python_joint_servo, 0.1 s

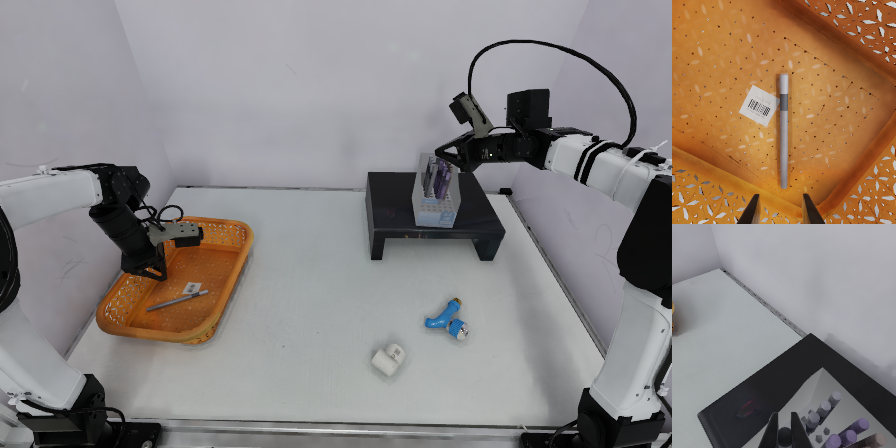R joints 9 109 99 -19 -37 -19, 518 -217 290, 58 70 -40, 77 -64 0, 7. L joints 3 94 69 -62 10 68, 300 388 108, 7 -16 -99, -91 -42 1, 26. Camera -169 10 668, 75 1 -66, 2 -100 1
right.servo_j([0.157, 1.910, 1.721, -0.332, -0.654, -0.337])
right.gripper.move(0.007)
left.servo_j([0.048, 1.636, 1.207, -1.084, 0.170, 1.182])
left.gripper.move(0.026)

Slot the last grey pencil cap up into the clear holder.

right.servo_j([0.155, 1.936, 1.718, -0.328, -0.657, -0.335])
right.gripper.move(0.000)
left.servo_j([0.045, 1.685, 1.049, -0.887, 0.167, 1.178])
